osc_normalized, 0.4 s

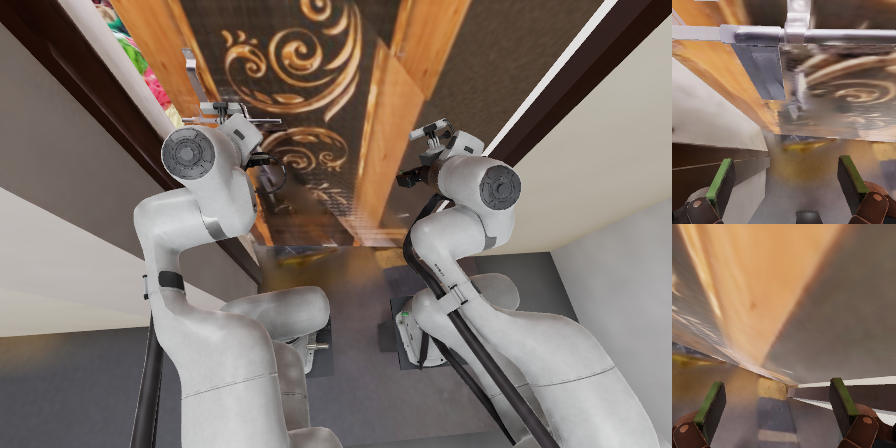R 353 -160 991, 67 3 -74, 29 -93 23, 90. L 365 305 1025, 58 6 -81, 5 -100 -4, 90. Camera -87 120 1610, 41 -7 -91, -7 -100 4

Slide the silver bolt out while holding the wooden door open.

[0.036, 0.299, 0.070, -0.156, -0.168, 0.214, -0.99, 0.034, 0.048, 0.133, 0.015, -0.080, 0.041, -0.99]
